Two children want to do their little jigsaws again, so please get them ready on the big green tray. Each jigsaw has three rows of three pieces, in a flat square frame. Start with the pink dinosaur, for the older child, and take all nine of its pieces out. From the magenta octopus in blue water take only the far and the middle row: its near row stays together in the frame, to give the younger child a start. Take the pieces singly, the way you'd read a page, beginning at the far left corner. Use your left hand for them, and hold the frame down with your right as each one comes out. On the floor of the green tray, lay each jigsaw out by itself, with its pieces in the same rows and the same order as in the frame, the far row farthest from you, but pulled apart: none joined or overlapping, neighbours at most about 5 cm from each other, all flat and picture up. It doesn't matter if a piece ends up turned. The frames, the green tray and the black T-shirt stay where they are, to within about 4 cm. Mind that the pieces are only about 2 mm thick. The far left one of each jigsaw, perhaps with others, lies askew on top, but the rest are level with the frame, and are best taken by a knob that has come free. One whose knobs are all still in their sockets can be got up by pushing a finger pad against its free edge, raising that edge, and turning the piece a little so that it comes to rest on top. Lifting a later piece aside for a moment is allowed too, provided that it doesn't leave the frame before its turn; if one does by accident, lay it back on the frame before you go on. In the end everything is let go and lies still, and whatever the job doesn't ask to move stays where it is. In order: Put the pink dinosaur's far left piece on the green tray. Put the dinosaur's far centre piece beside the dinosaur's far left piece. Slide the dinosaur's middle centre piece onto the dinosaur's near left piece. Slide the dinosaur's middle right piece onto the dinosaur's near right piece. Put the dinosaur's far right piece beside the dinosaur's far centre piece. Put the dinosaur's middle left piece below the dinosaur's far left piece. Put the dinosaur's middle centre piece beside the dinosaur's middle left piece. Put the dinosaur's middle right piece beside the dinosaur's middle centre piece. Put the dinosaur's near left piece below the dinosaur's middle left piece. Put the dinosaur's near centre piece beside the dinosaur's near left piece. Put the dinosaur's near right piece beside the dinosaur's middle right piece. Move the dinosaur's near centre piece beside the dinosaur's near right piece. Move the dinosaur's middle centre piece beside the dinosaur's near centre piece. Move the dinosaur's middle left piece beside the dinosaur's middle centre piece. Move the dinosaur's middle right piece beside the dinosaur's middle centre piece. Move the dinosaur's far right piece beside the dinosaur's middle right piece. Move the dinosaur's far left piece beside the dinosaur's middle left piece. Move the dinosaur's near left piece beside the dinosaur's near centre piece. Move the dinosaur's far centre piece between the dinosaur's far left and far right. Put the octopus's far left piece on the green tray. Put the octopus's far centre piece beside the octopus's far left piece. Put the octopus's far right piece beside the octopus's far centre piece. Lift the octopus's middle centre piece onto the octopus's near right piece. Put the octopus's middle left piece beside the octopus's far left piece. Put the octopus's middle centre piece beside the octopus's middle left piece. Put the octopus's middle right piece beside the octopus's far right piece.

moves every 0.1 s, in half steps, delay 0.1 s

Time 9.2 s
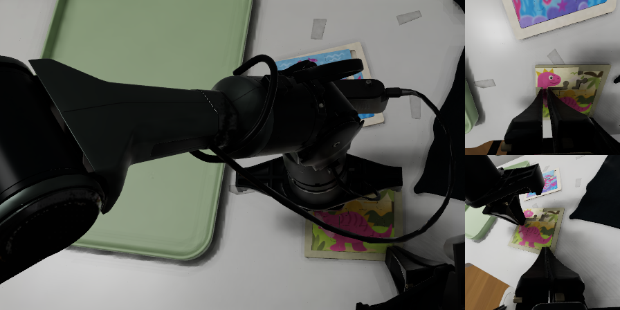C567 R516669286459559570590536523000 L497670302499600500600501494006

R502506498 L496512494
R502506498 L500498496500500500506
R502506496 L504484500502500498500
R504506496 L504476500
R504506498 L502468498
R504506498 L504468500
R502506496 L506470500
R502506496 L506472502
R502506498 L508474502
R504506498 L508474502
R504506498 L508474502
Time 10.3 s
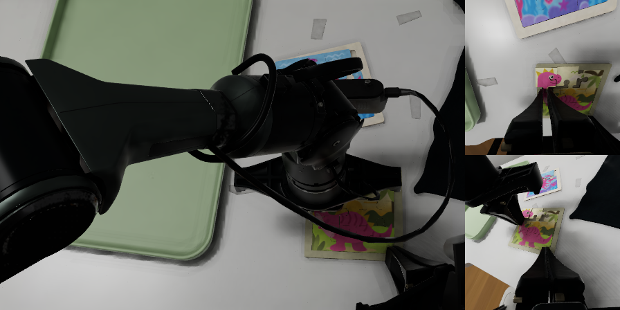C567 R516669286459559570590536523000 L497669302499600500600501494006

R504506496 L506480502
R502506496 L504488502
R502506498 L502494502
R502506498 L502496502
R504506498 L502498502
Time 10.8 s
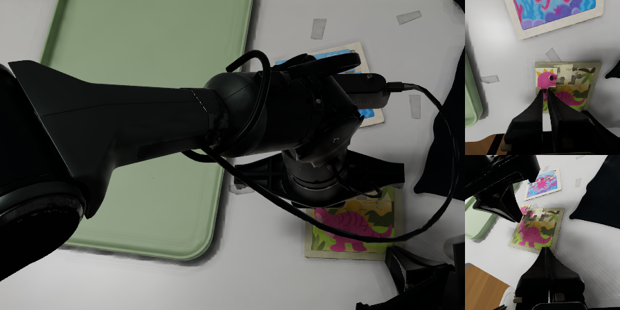C567 R516669286459559570590536523000 L497667302500600501600500494006

R504506496
R504506496
R502506498
R502506498 L488488501500488500500
R504506496 L474478501500474500500
R504506496 L440472501500450500500
R504506496 L406472501498432502500
R502506496 L374478502498420502500
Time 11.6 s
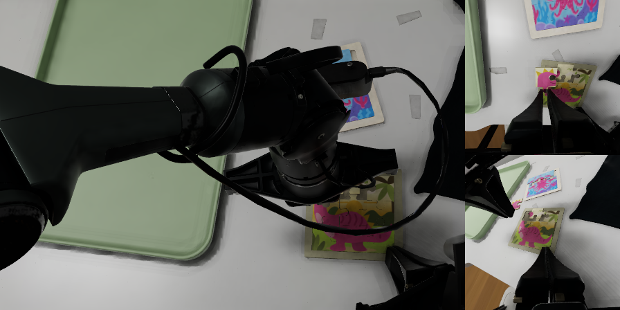C567 R516669286459559570590536523000 L491661301501600502599499516006

R502506498 L358484503498416502500
R502506498 L352494503498416502500
R504506498 L352502503500418500500
R504506496 L354514503502418500500
R504506496 L354522503502420500500
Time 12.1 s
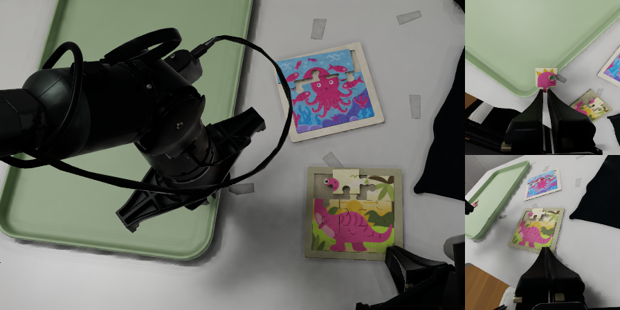C567 R516669286459559570590536523000 L462658301499600501572500569006

R502506498 L372536502502420500500
R502506498 L388546502502420500500
R502506498 L424548500502428500500
R504506496 L450546500502438500500
R504506496 L474542497500458500500
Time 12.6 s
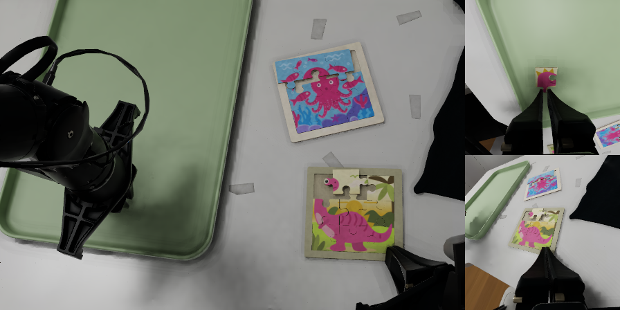C567 R516669286459559570590536523000 L442664303498600502526498597006

R504506498 L484536495498474500500
R502506498 L490526493496486500500
R502506498 L490518491496494502500
R502506496 L491514488
R504506496 L491512488
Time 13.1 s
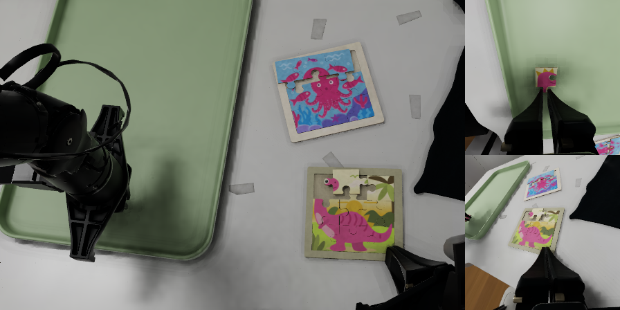C567 R516669286459559570590536523000 L442667303499600502515498599006

R504506498 L491512488
R502506498 L491512488
R502506498 L494510490
R504506496 L496506494
R504506496 L498502498
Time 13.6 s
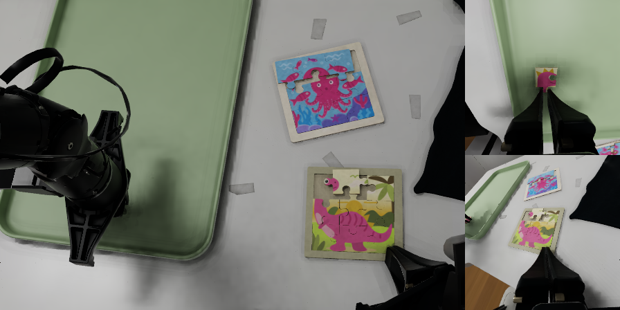C567 R516669286459559570590536523000 L441669302498600501515499599006

R504506498
R502506498
R502506498
R502506496
R504506496 L500500500500500500514
R504506498 L500500500500500500509
R504506498
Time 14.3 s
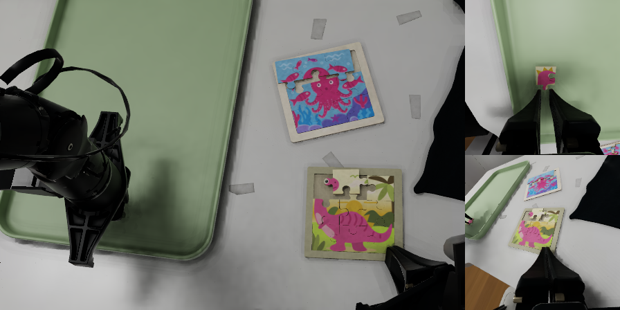C567 R516669286459559570590536523000 L441669302498600501515499599017

R502506498
R502506496
R502506496
R504506498
R504506498 L500492500500516500500
R504506498 L502484502500534500500
R502506496 L514470503502564502500
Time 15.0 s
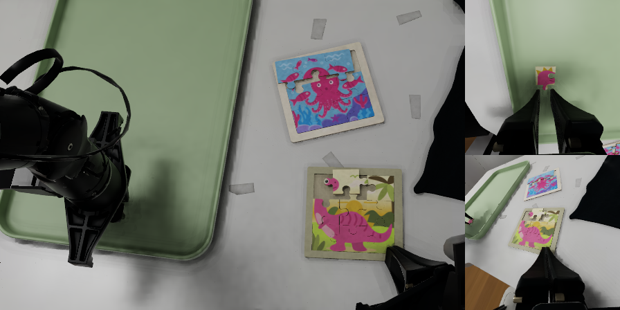C567 R516669286459559570590536523000 L441669302498600501521499598015

R502506496 L528456509502586502500
R504506498 L549454514502598502500
R504506498 L565454517502604502500
R502506498 L575462518502606502500
R502506496 L581468518502606500500
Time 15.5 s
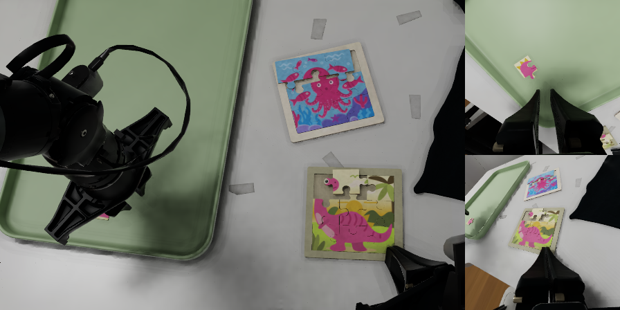C567 R516669286459559570590536523000 L448662304497600503576500565015

R502506496 L583476518502604500500
R504506498 L583482514500604502500
R504506498 L583488512500604504500
R504506498 L585490512500604504500
R502506496 L585494512500604502500
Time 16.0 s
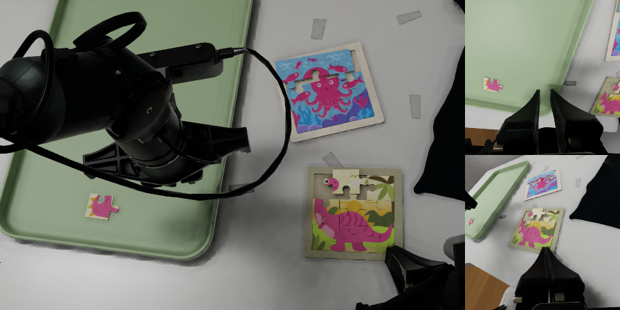C567 R516669286459559570590536523000 L464659308499600505600501497015

R502506496 L585496512500606502500
R502506498 L585498510500606502500
R504506498 L584498508500606502500
R504506498 L584502506496604504500
R504506496 L584504506494604506500
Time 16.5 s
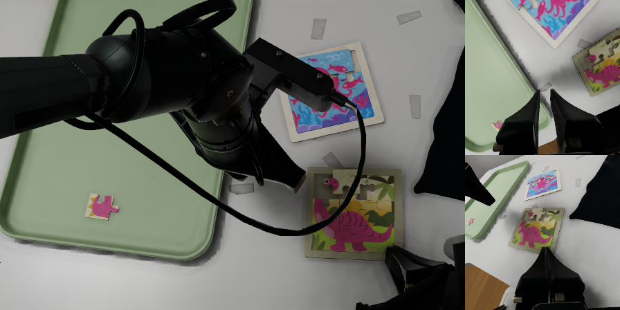C567 R516669286459559570590536523000 L479661312500600505571504430015

R502506496 L584508502492604506500
R502506498 L584510498492606506500
R504506498 L572514492492594504500
R504506496 L562516489492582504500
R504506496 L541514486496556500500
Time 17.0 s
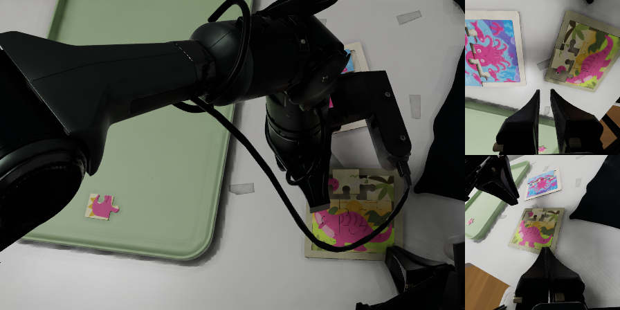C567 R516669286459559570590536523000 L494665314497600501510501400015

R502506498 L529510487500536494500
R502506498 L519504487503518490500
R502506498 L515502489505508488500
R504506496 L516498491505504490500
R504506496 L516490495504502492500
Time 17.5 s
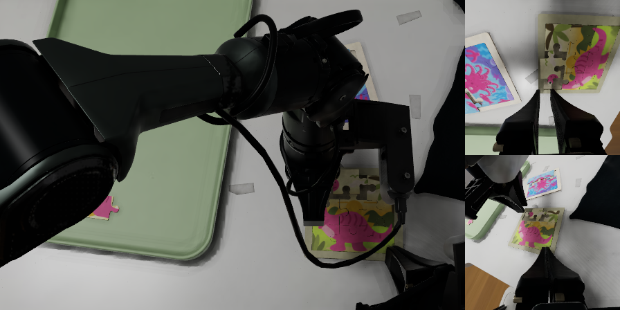C567 R516669286459559570590536523000 L496669312498600501496501400015

R504506498 L516484499504502492500
R504506498 L514484499502502494500
R504506498 L514484497502502494500
R502506496 L514486497502502494500
R502506496 L512488497
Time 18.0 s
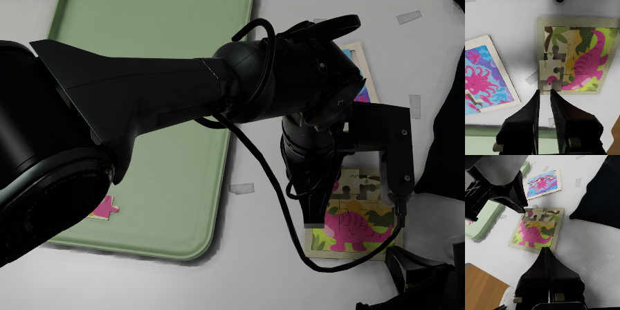C567 R516669286459559570590536523000 L497668312500600502495502400015

R502506498 L508492498
R502506498 L504498498
R504506498
R504506496
R504506496
R502506498
R502506498 L500504496
R502506498 L500508492
R504506496 L502510490
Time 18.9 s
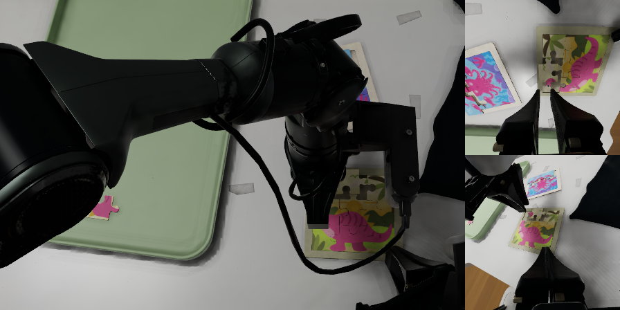C567 R516669286459559570590536523000 L498668311502600503494503400015

R504506496 L502510492
R504506498 L502512496
R502506498 L500516498
R502506498 L496520496498498504500
R502506496 L492526494496498506500
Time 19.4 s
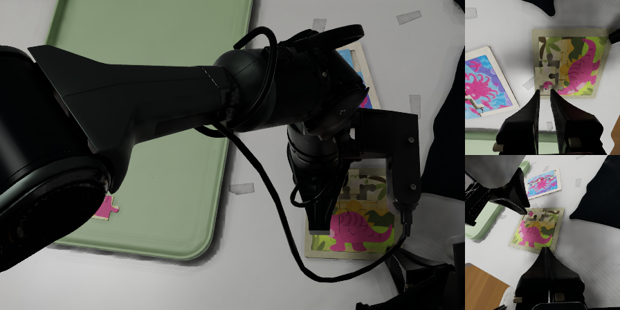C567 R516669286459559570590536523000 L499669310503600503493503400015

R504506496 L492524494496498506500
R504506498 L492516496
R504506498 L494512498498498502491
R504506498 L496510498498498502491
R504506496 L496510498
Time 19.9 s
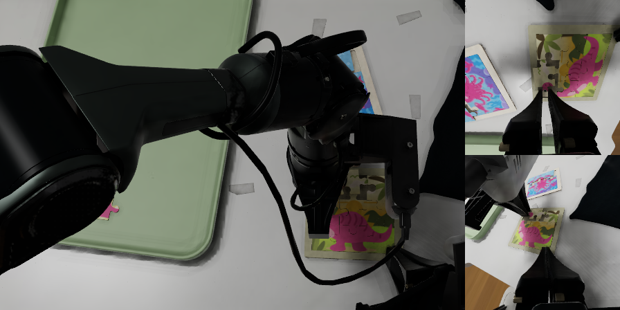C567 R516669286459559570590536523000 L498670309502600502493502400006

R502506496 L494510498
R502506498 L494510498
R502506498 L496508498
R504506498 L498496502500498500506
R504506496 L502484504
R504506496 L502476504
R502506498 L502466504
R502506498 L504468506
R502506498 L506470506
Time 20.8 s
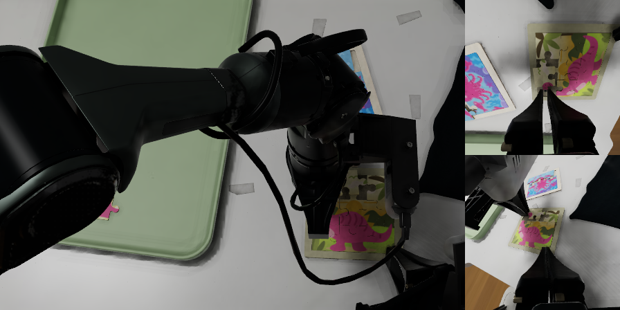C567 R516669286459559570590536523000 L497669309500600502494502400006

R504506496 L508474508
R504506496 L508476508
R504506498 L508476508504498496500
R504506498 L506476508
R502506498 L506480506
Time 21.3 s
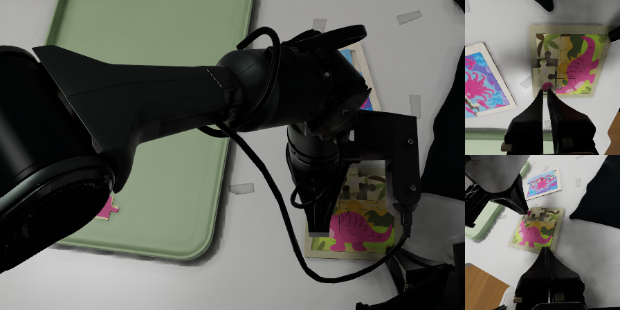C567 R516669286459559570590536523000 L498668310501600502495502400006

R502506496 L504488504
R504506496 L500496502
R504506498
R502506498
R502506498
R504506496
R504506496 L484490501500488500500
R504506498 L468478500500476500500
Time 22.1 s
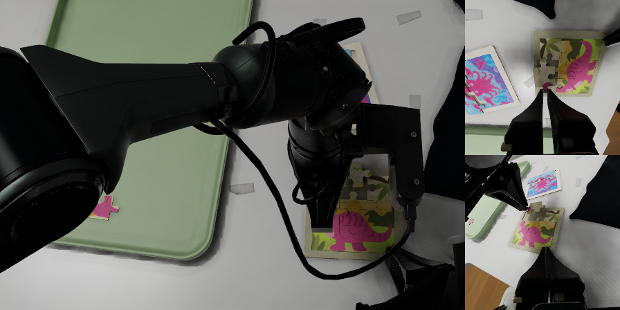C567 R516669286459559570590536523000 L499666310503600503496503400006

R502506498 L430472499500454500500
R502506498 L400472499500438502500
R502506496 L368478501500428502500
R504506496 L354484503500426502500
R504506498 L346494506502426500500
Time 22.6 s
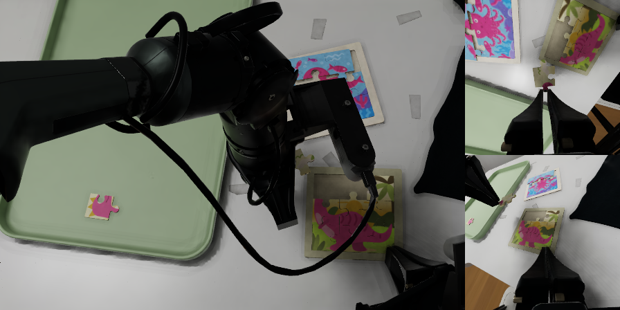C567 R516669286459559570590536523000 L477659309500600503537503407006

R504506498 L344502506502426500500
R504506498 L344514504502426498500
R502506496 L346522504502428498500
R502506496 L364534503502428500500
R502506498 L382544502502428500500
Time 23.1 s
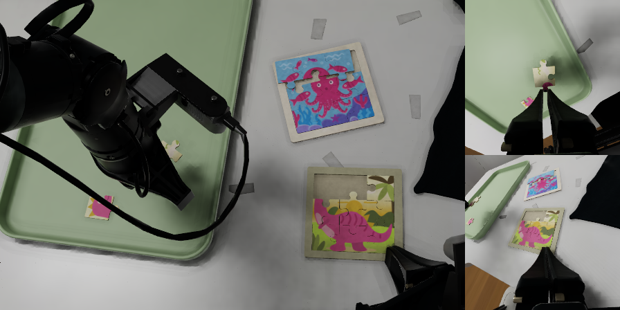C567 R516669286459559570590536523000 L444660309497600502580503440006

R504506498 L420546502504436500500
R504506498 L446546503504444500500
R504506496 L472542499502462500500
R502506496 L486536497500476500500
R502506498 L494526496498490500500
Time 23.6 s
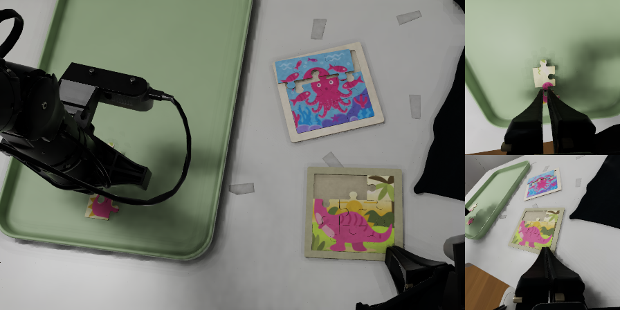C567 R516669286458559570590536523000 L433667309497600504596504474006

R502506498 L496518494
R504506496 L496514494
R504506496 L496512494
R504506498 L496510494
R504506498 L498510494
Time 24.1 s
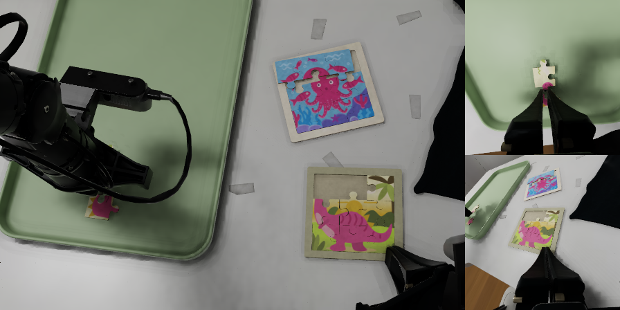C567 R516669286458559570590536523000 L433668309497600504597504475006

R504506498 L498508494
R502506496 L498506496
R502506496 L498504498
R502506498
R504506498
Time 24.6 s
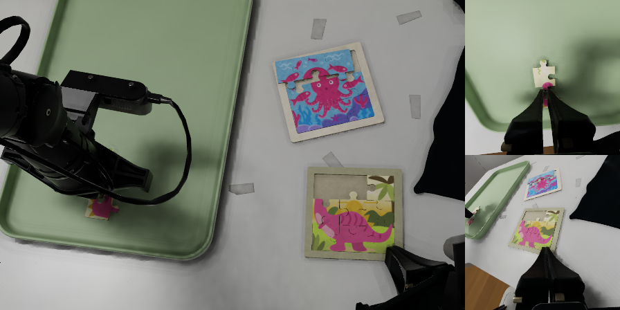C567 R516669286458559570590536523000 L433669309497600503597504475006

R504506496
R504506496
R502506498 L500500500500500500514
R502506498 L500500500500500500509
R504506496
R504506496
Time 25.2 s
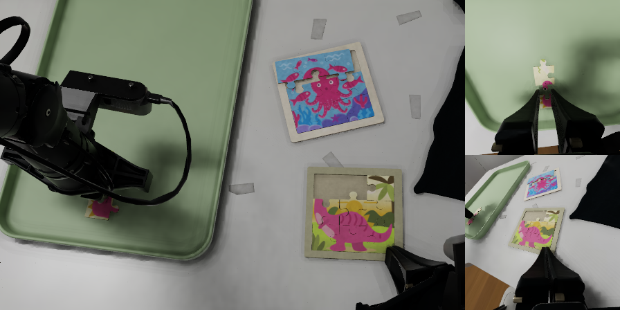C567 R516669286458559570590536523000 L433669309497600503597504475015

R504506498
R502506498
R502506498
R502506496 L508484500
R504506496 L514468499500496500500
R504506498 L546454502500494498530
R504506498 L578444506500490498530
R504506498 L617446508500488496516
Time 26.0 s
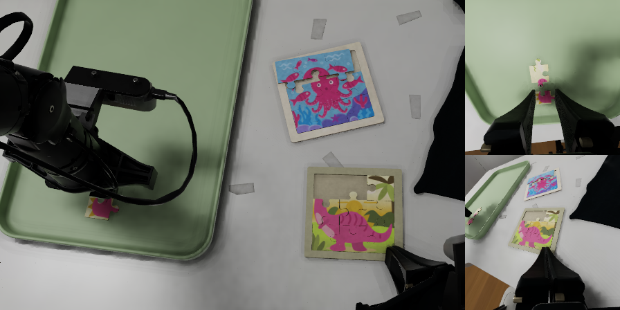C567 R516669286458559570590536523000 L438665309497600503597504476043

R502506496 L643452507500486496500
R502506496 L656464502498486496500
R502506498 L660478498496484496500
R504506498 L660490494494484500500
R504506498 L660494492492484502500
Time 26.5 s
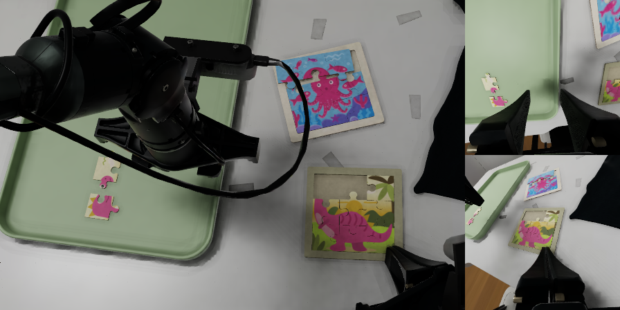C567 R516669286458559570590536523000 L469659311498600503598503482045

R504506496 L660502488492486504500
R504506496 L658508486492486504500
R504506498 L637514481492486504500
R502506498 L617516478494488504500
R502506498 L581516478496490500500
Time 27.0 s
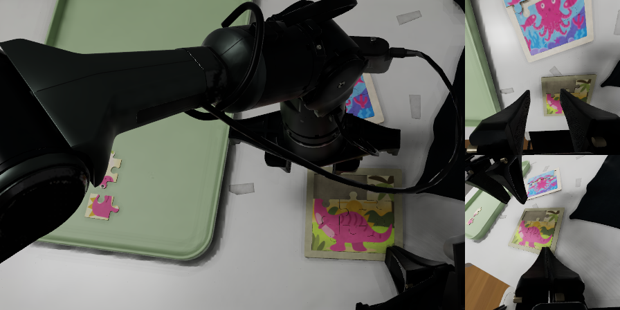C567 R516669286458559570590536523000 L500663309495600500599505489045

R502506496 L555514477500492496500
R504506496 L531510480502494492500
R504506498 L523508485505496488500
R504506498 L517504489503498490500
R504506498 L514496491502498492500
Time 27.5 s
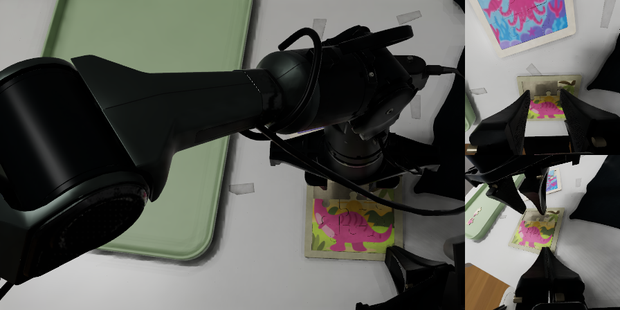C567 R516669286458559570590536523000 L505668306497600500600503491045

R502506496 L514488495502498494500
R502506496 L512486493
R502506498 L512486493
R504506498 L510486496
R504506498 L510488496
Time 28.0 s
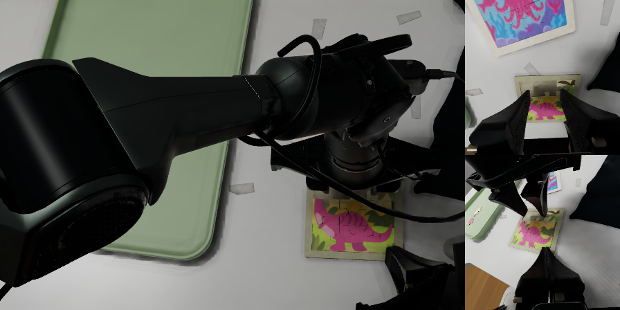C567 R516669286458559570590536523000 L506668306498600501600502492045

R504506496 L506492498
R504506496 L504496498
R504506498
R502506498
R502506498
R502506496
R504506496 L498504498500500500471
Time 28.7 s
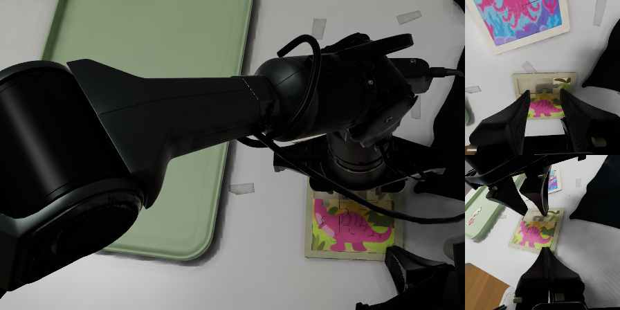C567 R516669286458559570590536523000 L507667305499600501600501492045

R504506498 L498510496500500500471
R504506498 L498514494500500500484
R504506498 L496518494
R502506496 L496520496
R502506496 L496522498
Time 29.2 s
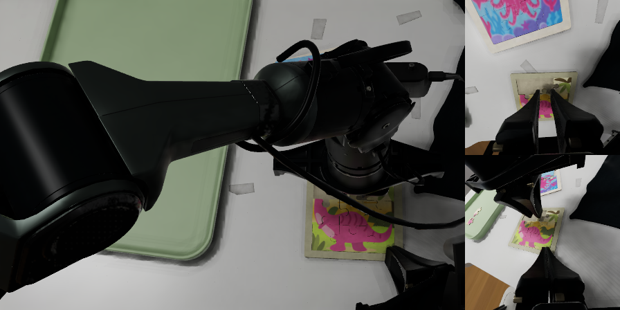C567 R516669286458559570590536523000 L507668305500600502600500492016

R504506498 L494526496498500504500
R504506498 L490532493496500506500
R504506498 L490528493496500506500
R502506496 L492520494496500506500
R502506496 L494514496498500504490
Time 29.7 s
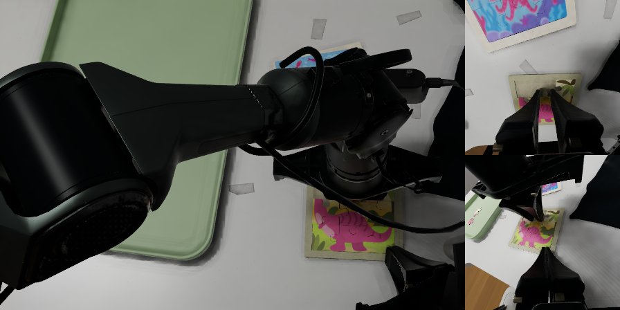C567 R516669286458559570590536523000 L506671304499600501600501492016

R504506498 L494512496498500504490
R504506498 L494512498
R504506498 L494512498
R502506496 L494512498
R502506496 L494510498
R504506498 L498498500498502500506
R504506498 L502486502500502500500
R504506498 L502484504
R502506498 L504482504
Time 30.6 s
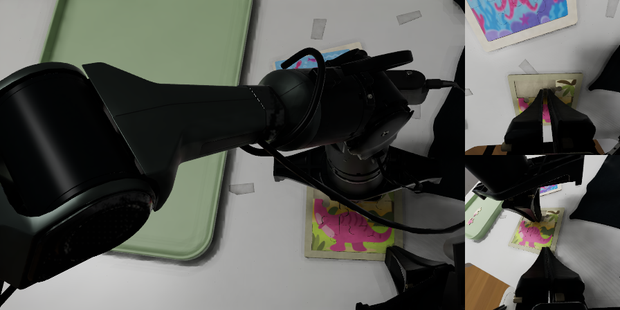C567 R516669286458559570590536523000 L506671304499600501600501493006

R502506496 L504482504
R504506496 L504484504
R504506498 L504484504
R504506498 L504484504
R502506498 L504484504
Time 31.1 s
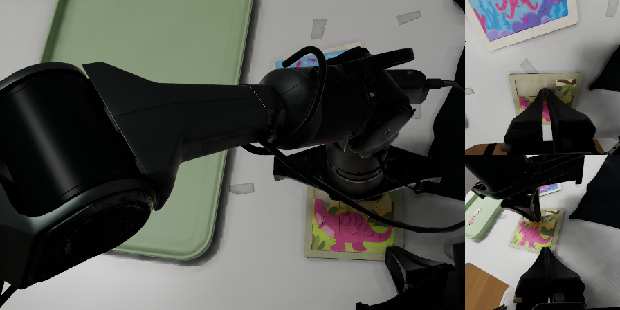C567 R516669286458559570590536523000 L506670304498600500600502493006

R502506496 L504486504
R504506496 L504490504
R504506498 L502494502
R504506498
R502506498
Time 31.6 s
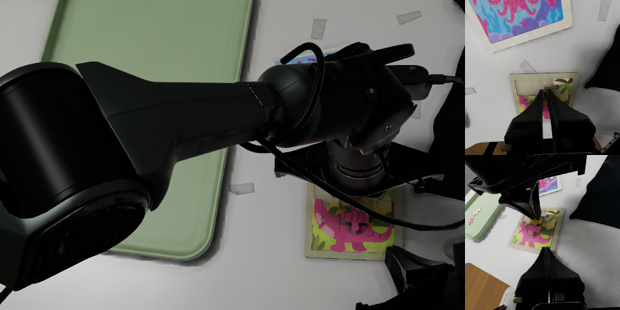C567 R516669286458559570590536523000 L507669305499600501600501492006

R504506496
R504506496
R504506498
R502506498 L494500492
R502506498 L487500487
R502506496 L470502469
R504506496 L460506454
R504506498 L462508454
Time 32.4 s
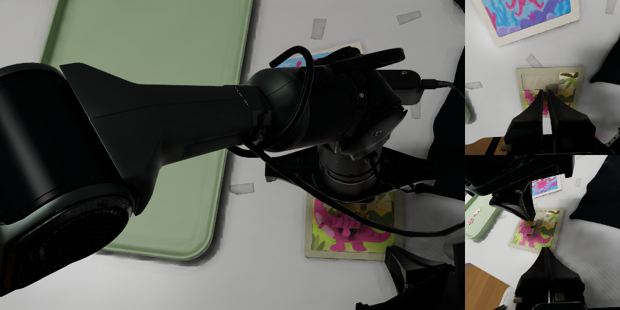C567 R516669286458559570590536523000 L502668301498600500600502491006

R504506498 L470510461
R504506498 L483510475
R504506496 L489510483
R502506496 L493510488
R502506498 L496510492
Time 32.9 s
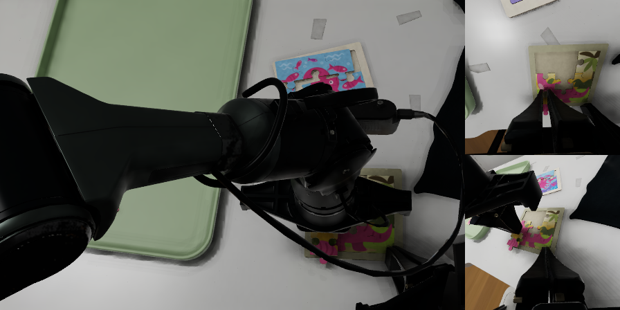C567 R516669286458559570590536523000 L498669295498600500600502491006

R502506498 L498508494
R504506498 L500506496
R504506496 L500506496
R504506496 L500506496
R504506498 L500506496
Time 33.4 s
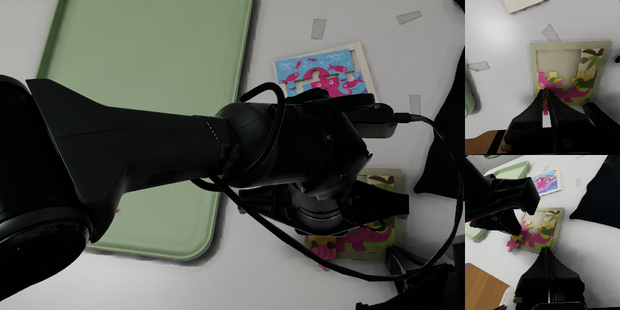C567 R516669286458559570590536523000 L497669295499600500600501492006

R504506498 L500504498
R502506498
R502506496
R502506496
R504506498
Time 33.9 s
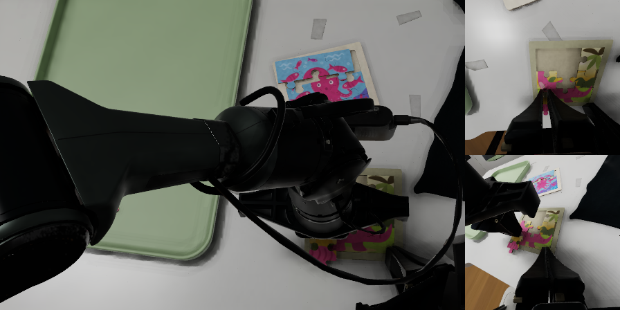C567 R516669286458559570590536523000 L498670295499600501600501492006

R504506498
R504506498
R504506496
R502506496 L500500500500500500514
R502506498 L500500500500500500509
R502506498
R504506498
R504506498
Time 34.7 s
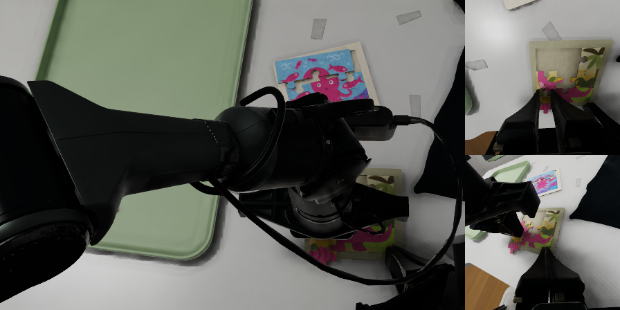C567 R516669286458559570590536523000 L498670295499600501600501492015

R504506496
R504506496
R504506498 L500498500504516496500
R504506498 L500494502506534494500
R502506498 L508484506511566489500
R502506498 L515476511515590487500
R502506496 L527474521517604483500
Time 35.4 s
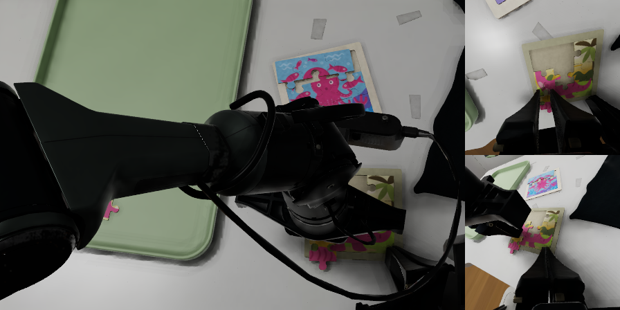C567 R516669286458559570590536523000 L498668295505600504593497464015

R504506496 L537476528519608483500
R504506498 L544482534517606483500
R504506498 L548486538517606481500
R504506498 L548490536517606481500
R504506496 L542498530519606481500
